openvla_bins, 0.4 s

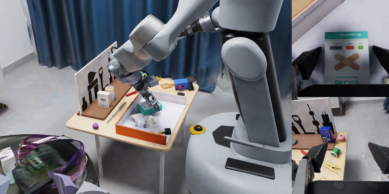R 106 -293 1545, -86 31 40, 26 -42 87, 73. L 36 39 1368, 45 61 65, 48 45 -76, 89. Camera 756, -1 -86 -51

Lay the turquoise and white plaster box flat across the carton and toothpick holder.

128 128 128 128 128 128 191 128 128 128 127 128 128 165
